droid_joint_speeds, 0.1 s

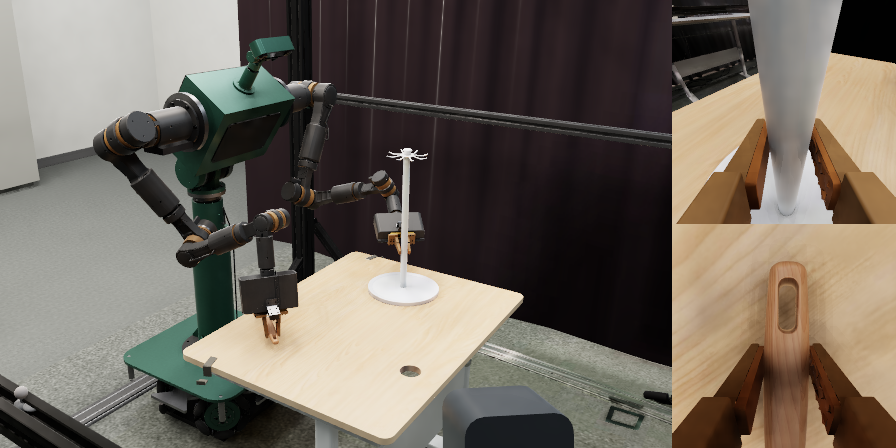R joints 150 -114 82 88 -29 -109 -136, 416 -339 26, 17 -13 -98, -62 -78 -1, 22. L joints -126 -118 98 -105 -29 63 58, 548 105 129, 59 -75 -31, -79 -62 -1, 19. Camera 1381 -1476 857, -53 78 -34, 83 56 0

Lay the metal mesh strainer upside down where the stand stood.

[-0.02, 0.01, 0.00, -0.01, 0.00, 0.02, 0.00, 1.00, 0.00, 0.00, 0.00, 0.00, 0.00, 0.00, 0.00, 1.00]
